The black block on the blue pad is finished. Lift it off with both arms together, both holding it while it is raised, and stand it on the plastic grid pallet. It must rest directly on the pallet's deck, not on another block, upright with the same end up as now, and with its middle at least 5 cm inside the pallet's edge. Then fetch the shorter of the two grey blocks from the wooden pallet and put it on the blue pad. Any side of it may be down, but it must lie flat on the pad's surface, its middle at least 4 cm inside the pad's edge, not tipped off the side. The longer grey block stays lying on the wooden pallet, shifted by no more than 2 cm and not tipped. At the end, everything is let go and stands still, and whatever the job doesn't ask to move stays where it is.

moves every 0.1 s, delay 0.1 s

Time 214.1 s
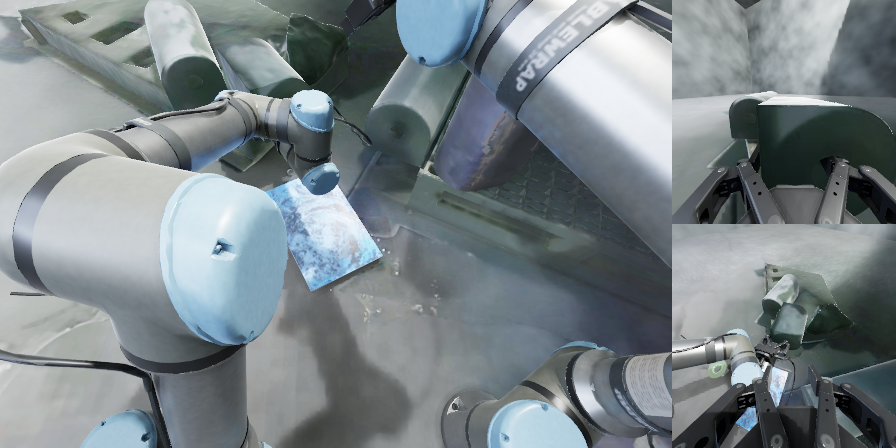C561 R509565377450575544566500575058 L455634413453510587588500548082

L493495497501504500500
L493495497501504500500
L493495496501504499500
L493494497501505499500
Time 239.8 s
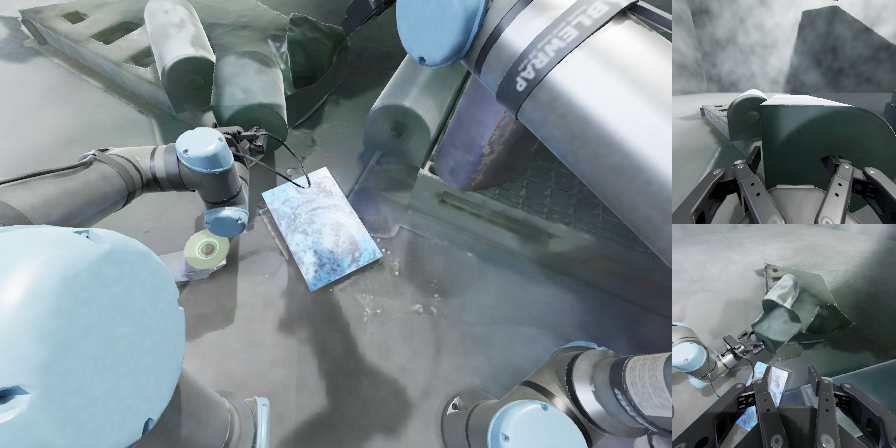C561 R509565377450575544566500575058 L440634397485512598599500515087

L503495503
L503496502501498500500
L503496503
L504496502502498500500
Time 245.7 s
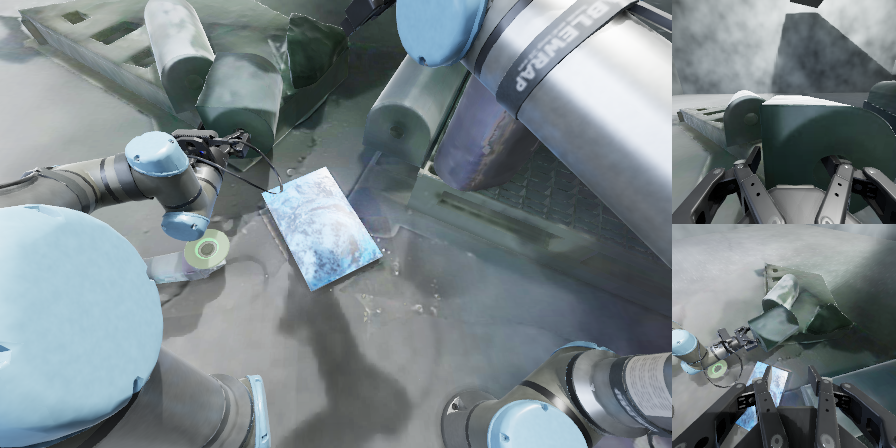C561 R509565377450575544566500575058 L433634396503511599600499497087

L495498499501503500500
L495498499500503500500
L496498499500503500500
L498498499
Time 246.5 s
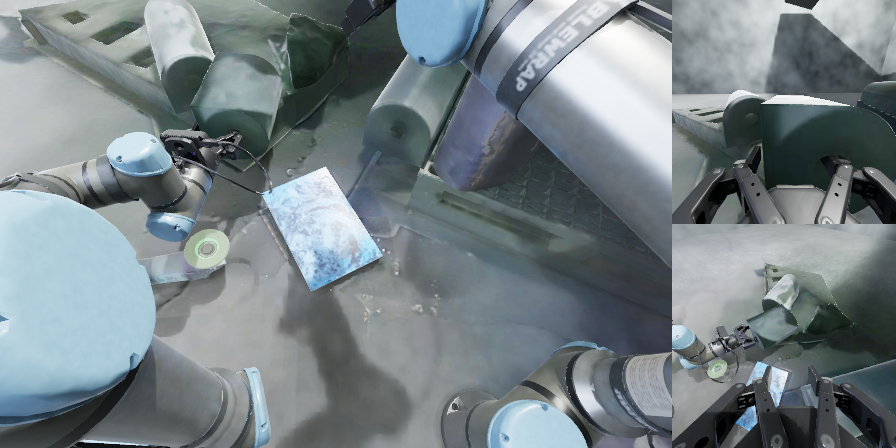C561 R509565377450575544566500575058 L430633395508511599600499492087

L498499499
L499500499500502500500
L498500499
L498500500
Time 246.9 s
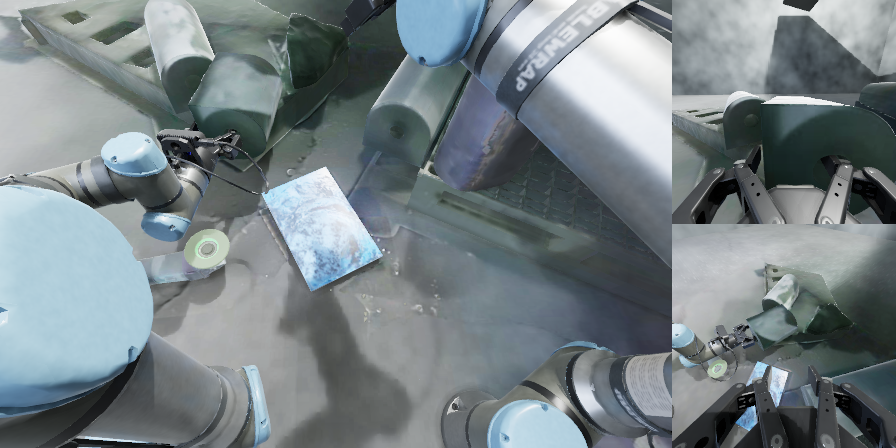C561 R509565377450575544566500575058 L429633395510511599600499490087

L498500500500501500500
L498500500500502500500
L497500500
hold
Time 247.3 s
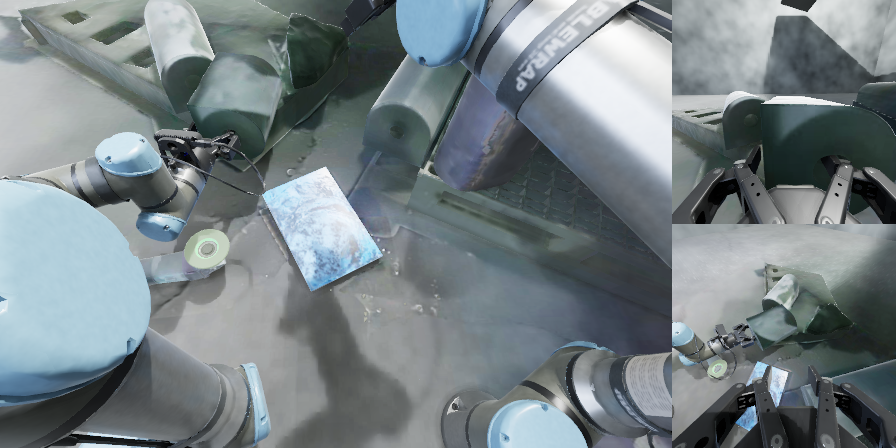C561 R509565377450575544566500575058 L428633395512511599599499488087

L498499500500501501500
L497499500
L498499500
hold
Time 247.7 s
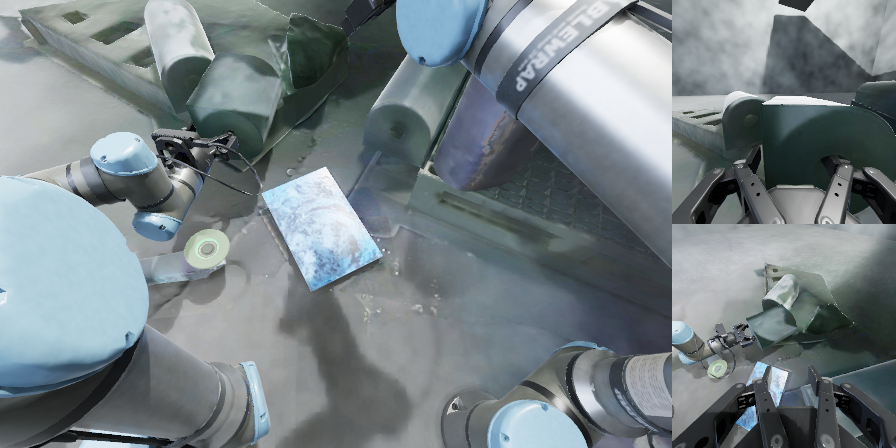C561 R509565377450575544566500575058 L428633395512511599599500488087

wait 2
L499500500500501500500
L498500500500502500500
L496500500500503500500
L496499501
L495500501500503500500
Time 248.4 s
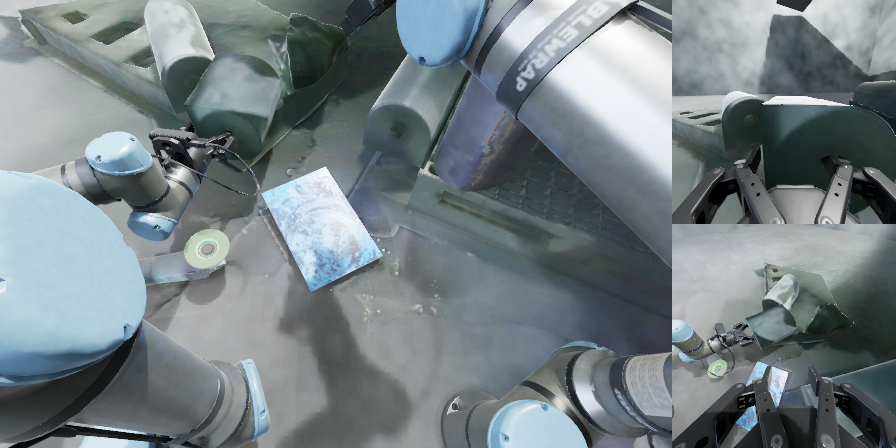C561 R509565377450575544566500575058 L427633395515511598599500485087

L495500501
L494501500500503500500
L495500500500503500500
L495500500500503500500
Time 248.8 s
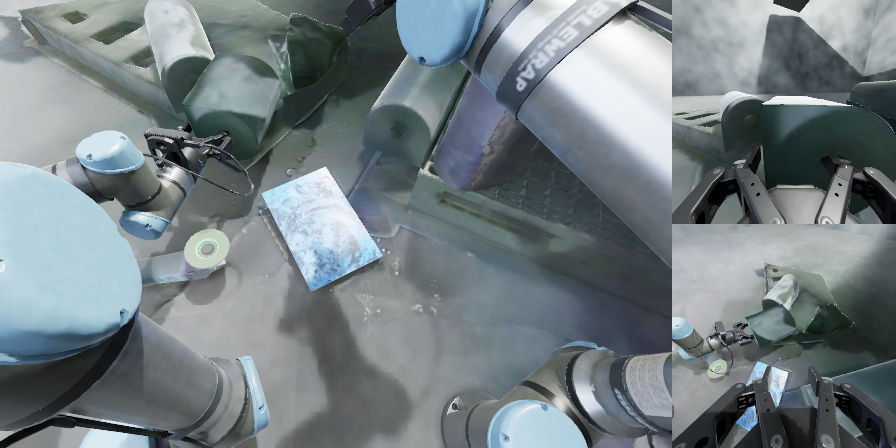C561 R509565377450575544566500575058 L425634395518511598598500482087

L496500500500503500500
L496500501500503500500
L495500501500503500500
L495500501500503500500
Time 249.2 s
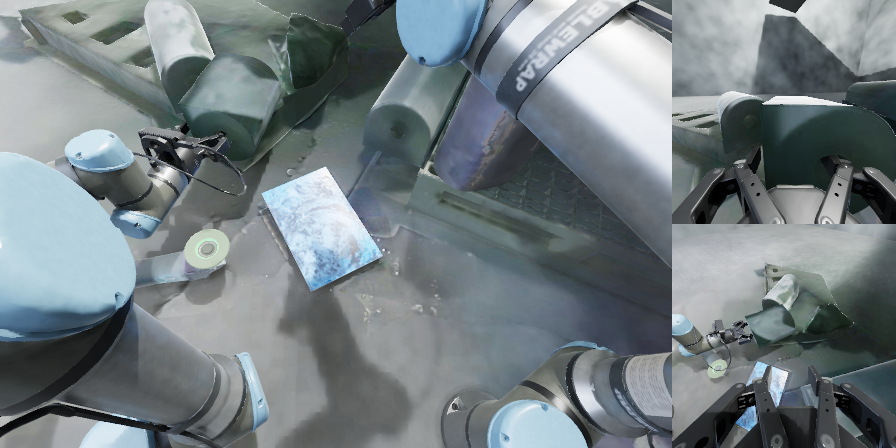C561 R509565377450575544566500575058 L424633396522511597598500478087

L495500500500503500500
L495500500500503500500
L495500500500503500500
L496501500
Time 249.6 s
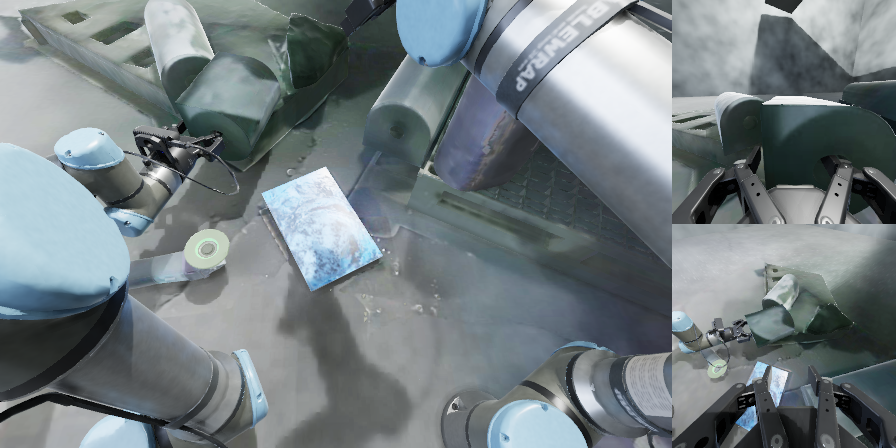C561 R509565377450575544566500575058 L422634396525511596597500475087

L496500501500503500500
L496501501500503500500
L494500501500503500500
L495501500500503499500
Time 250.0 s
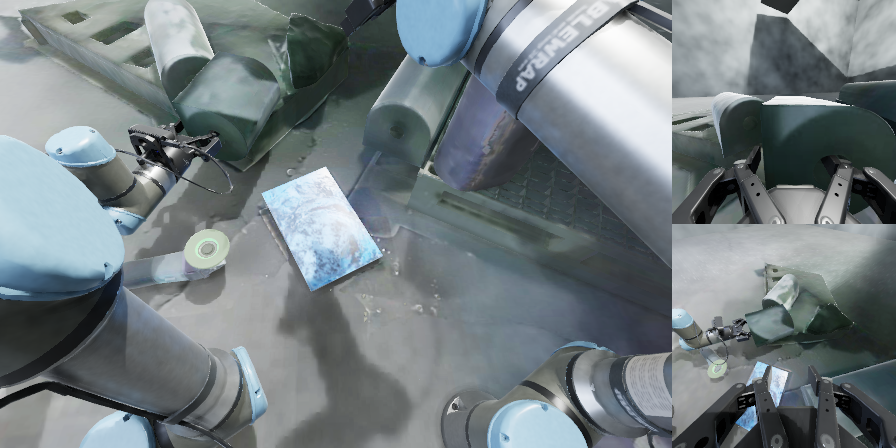C561 R509565377450575544566500575058 L421634396528511595596500471087

L495500500500503499500
L496501500500503500500
L496500501499503500500
L496501501499503500500
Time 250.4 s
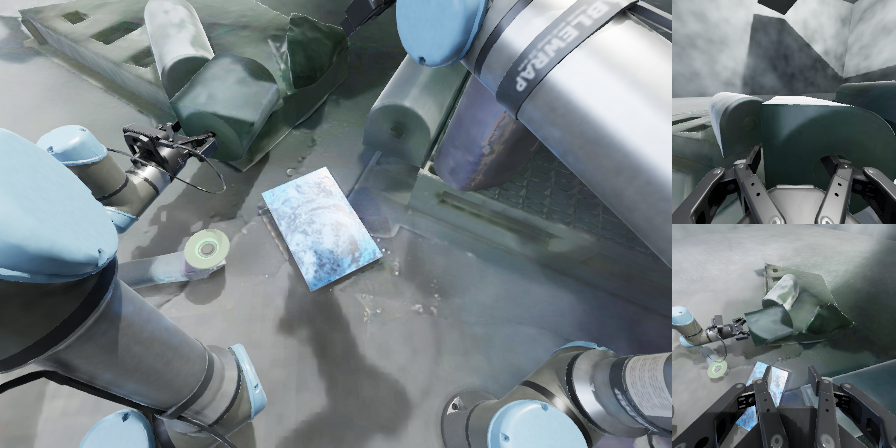C561 R509565377450575544566500575058 L419634397532511594595500468087

L495500501500503500500
L495501500500503500500
L495500501
L495500501500503499500
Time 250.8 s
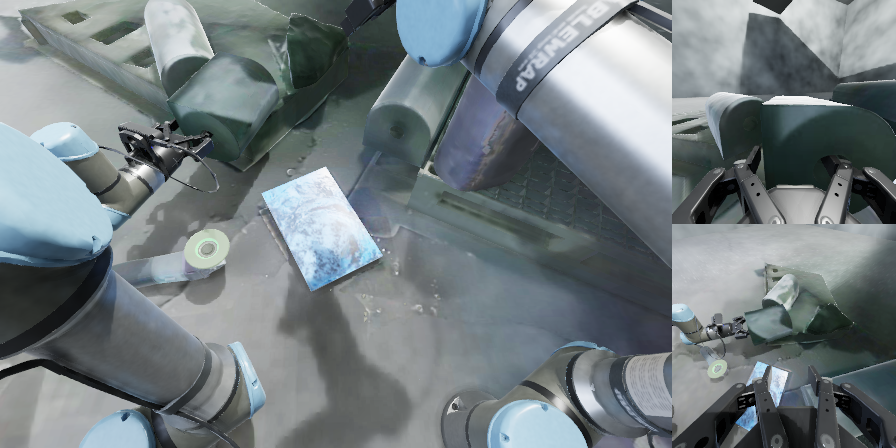C561 R509565377450575544566500575058 L418634397535511593594500465087

L496501501500503500500
L495501500500503500500
L496501500500503500500
L496500500
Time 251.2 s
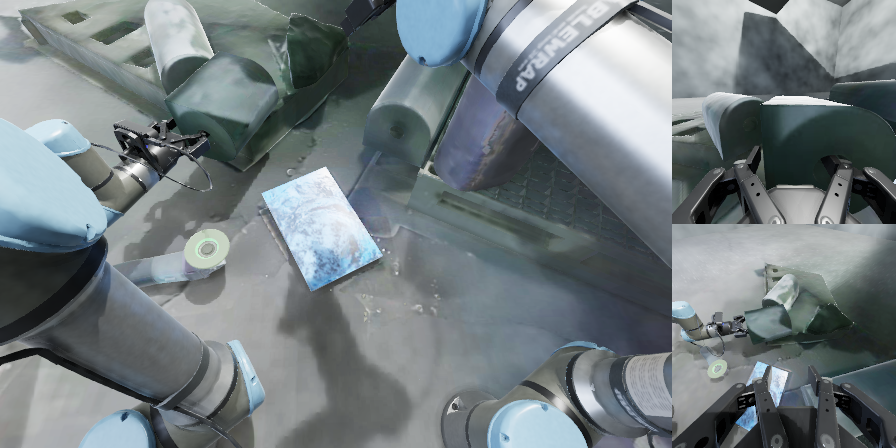C561 R509565377450575544566500575058 L416634398538510592592500462087

L496500501500503500500
L497500500
L497501500499502500500
L498501500499502499500
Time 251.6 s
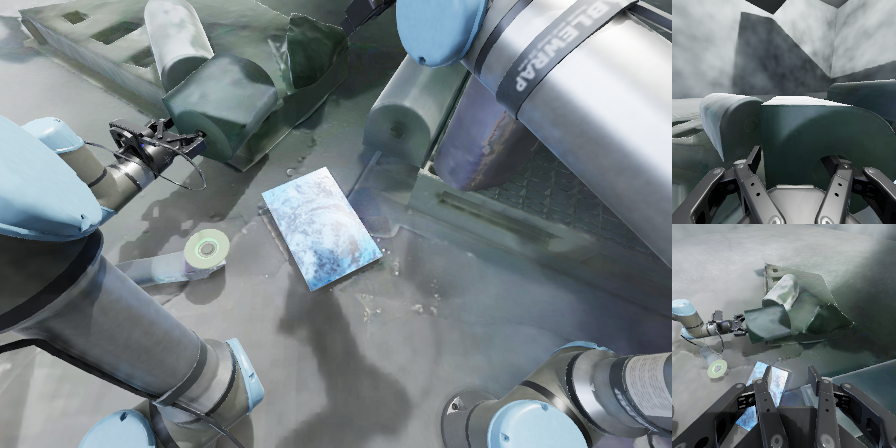C561 R509565377450575544566500575058 L415634398540510591591500460087

L498500500
hold
L499500500500501500500
L498500500
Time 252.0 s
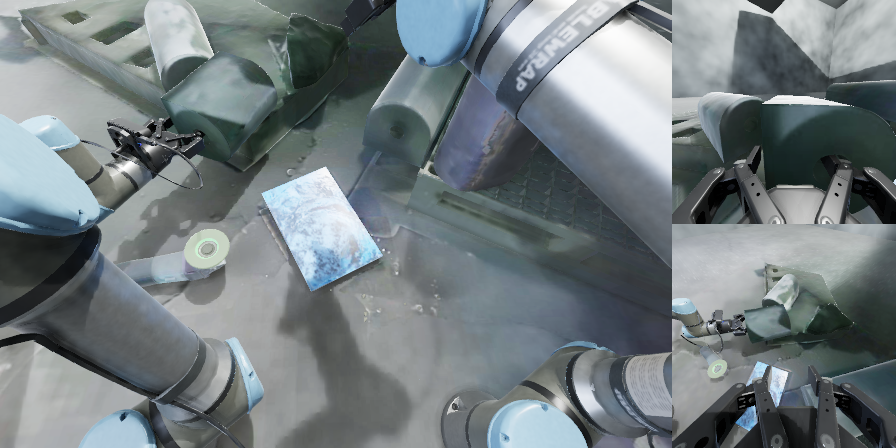C561 R509565377450575544566500575058 L414634398542511590591499458087

L497500500500502500500
L498501500
L498501500500502500500
L498501500500502499500
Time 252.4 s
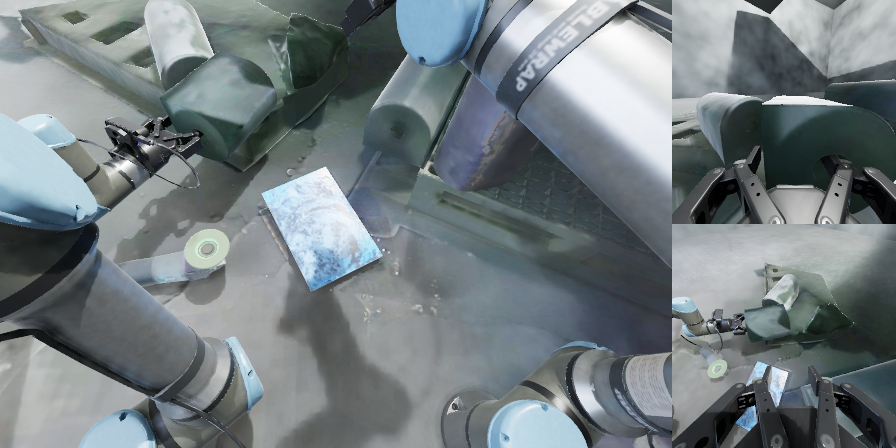C561 R509565377450575544566500575058 L414634399543510590590500457087

L498501500
L498500500
L499500500499502500500
L498500500
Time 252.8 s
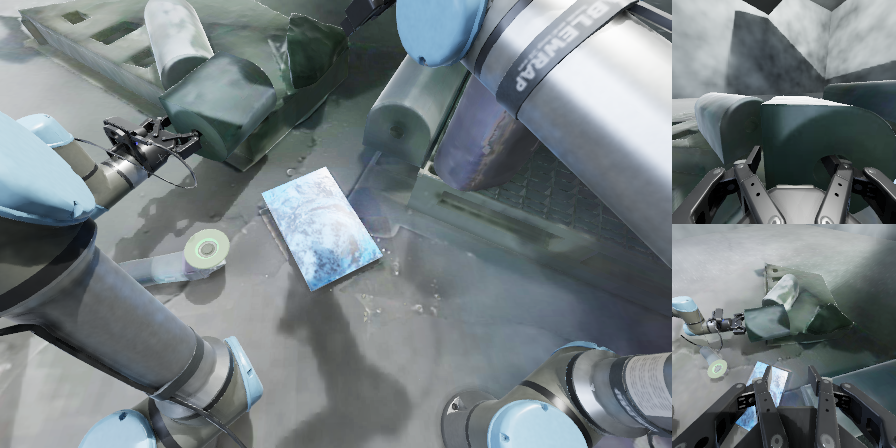C561 R509565377450575544566500575058 L413634399545510589589499455087

hold
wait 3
L499501500
L498501500
L497501501500501500500
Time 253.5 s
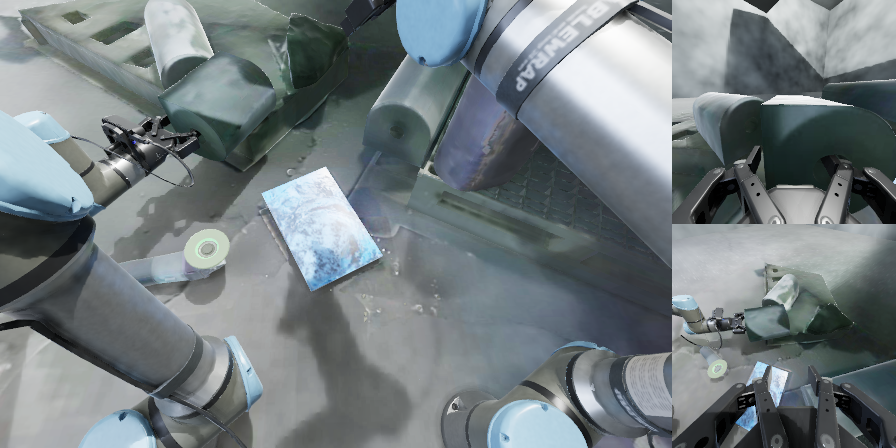C561 R509565377450575544566500575058 L412634399546511588589500454088

L496501501
L496501502499502500500
L496501502
L496501502
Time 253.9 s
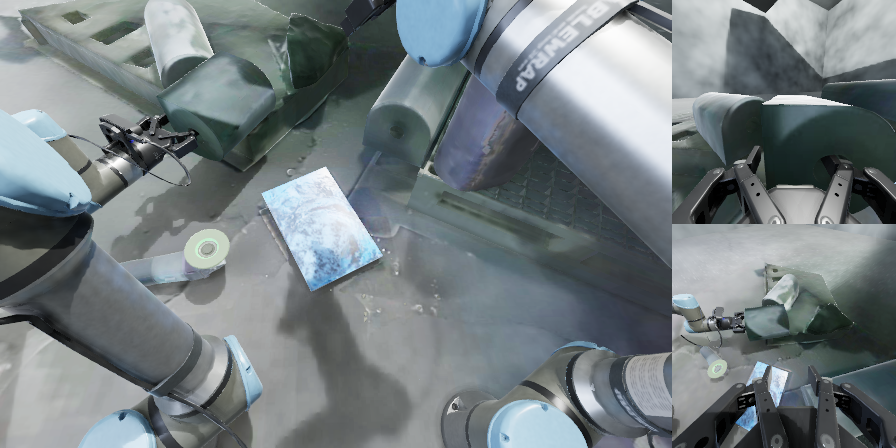C561 R509565377450575544566500575058 L411634400547511587588500452088

L496501502500502500500
L496501502
L496501503
L496501502499501499500
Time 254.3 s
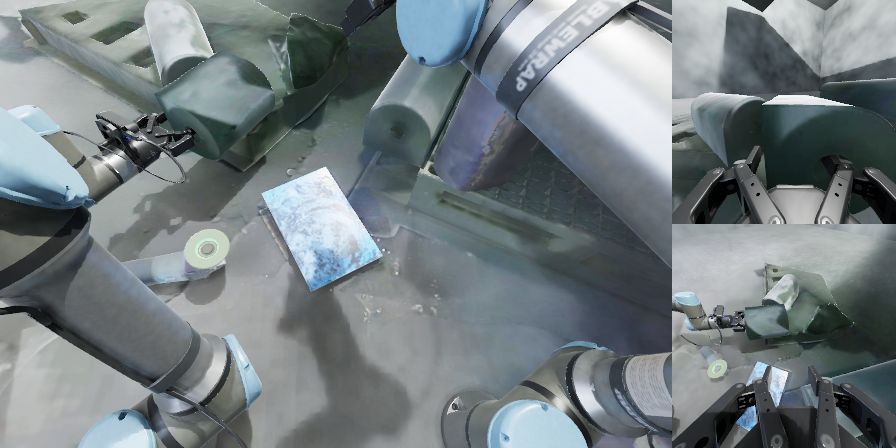C561 R509565377450575544566500575058 L409634401549511587587500451088

L495501503
L496501502499502499500
L496501502
L497501502499502500500
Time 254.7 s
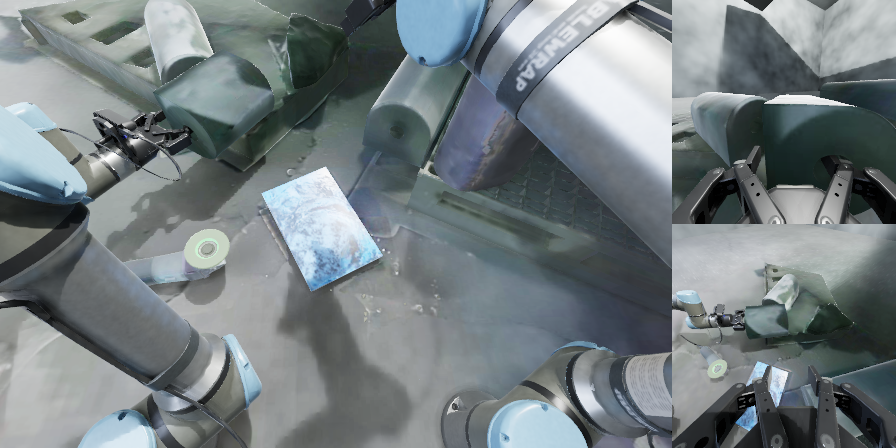C561 R509565377450575544566500575058 L408634402550512586586500450088

L496501502
L496501502499502500500
L496501502
L497501503
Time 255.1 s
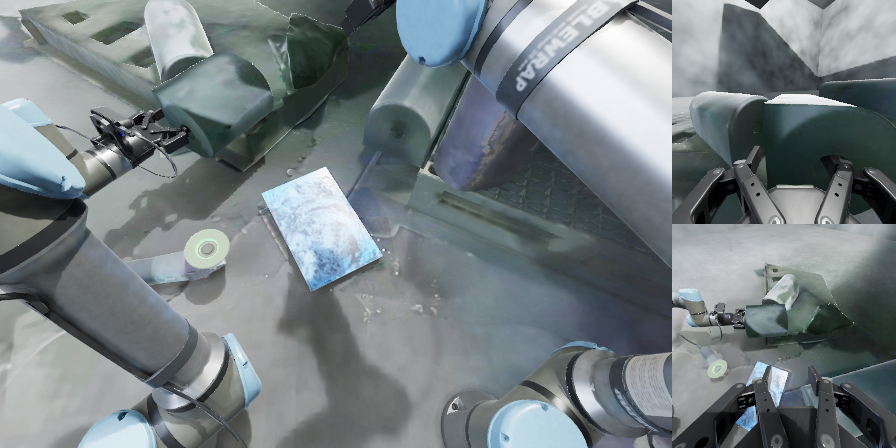C561 R509565377450575544566500575058 L406634404552512585585500448088

L497501503499502500500
L497501503
L497501502
L497501502499501499500
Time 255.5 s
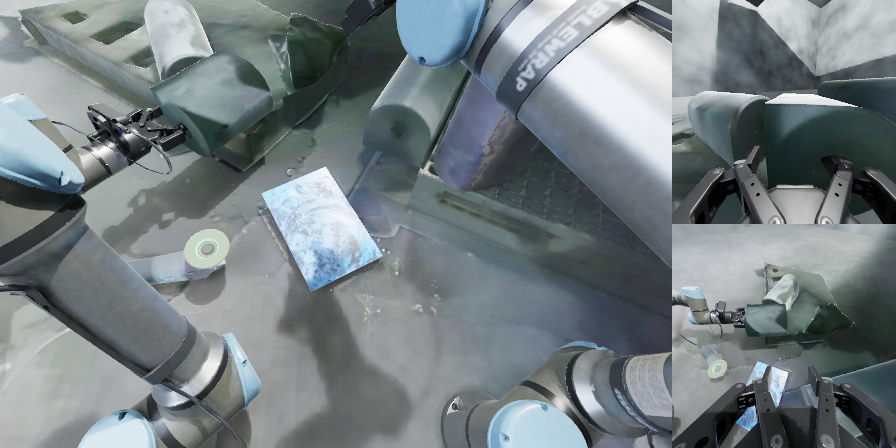C561 R509565377450575544566500575058 L405634405553513584585500447088

L497501503499502499500
L497501503
L498501502
L498501501
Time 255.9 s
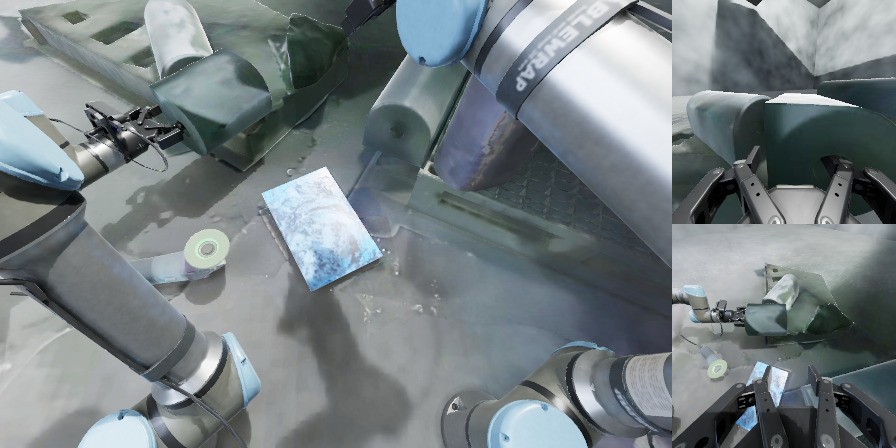C561 R509565377450575544566500575058 L403634406554513583584499446088

L499500501500501500500
L499501501
L499501501499502500500
hold
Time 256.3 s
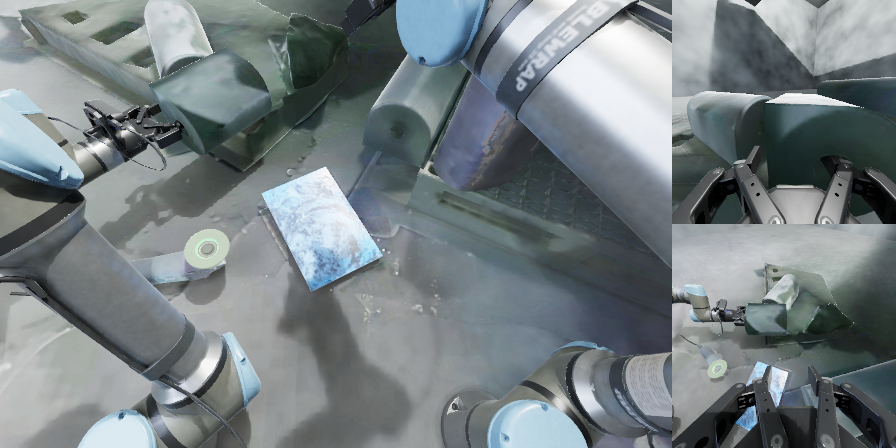C561 R509565377450575544566500575058 L403634407554513583584500445088

L500500501
L500500500
L499500501
L499501501
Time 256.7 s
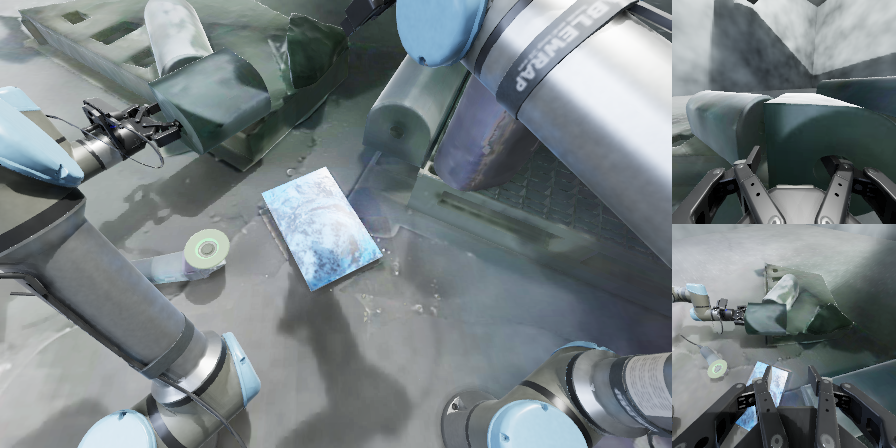C561 R509565377450575544566500575058 L402634407555514582583500444088

L499501501500501499500
L500501501
L500500501499502500500
hold
